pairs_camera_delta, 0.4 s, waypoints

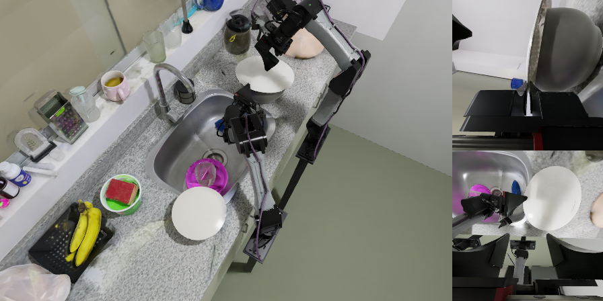R 172 -343 1090, -41 27 87, 49 -74 46, 87. L 97 -274 1250, 64 -74 22, 12 38 92, 4. Camera 1223, 0 -51 -86

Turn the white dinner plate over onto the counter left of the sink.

R: position x=+0 y=+0 z=+0 | L: position x=-8 y=+16 z=+15 rotation rx=-1.3 ry=-0.7 rz=+0.9 grip=-4
